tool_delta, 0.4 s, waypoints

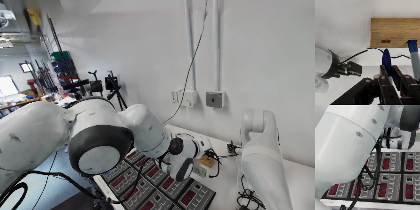R 205 553 606, 55 63 54, -71 1 70, 14. Camera 644, -5 34 94, 99 16 0

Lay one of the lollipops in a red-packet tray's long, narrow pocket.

R539486421499557503486
